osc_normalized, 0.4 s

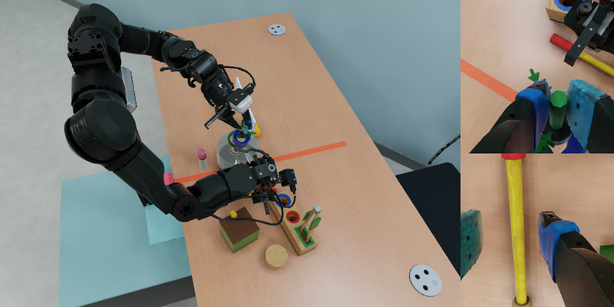R 327 -143 73, 8 26 -96, -8 -96 -27, 27. L 309 -50 258, 45 -50 -74, -86 -47 -20, 8. Camera 122 -561 922, 15 55 -82, 96 -27 0

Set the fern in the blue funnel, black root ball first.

[0.000, 0.000, 0.000, 0.000, 0.000, 0.000, 0.43, 0.003, 0.054, -0.132, -0.032, -0.022, 0.000, 0.88]
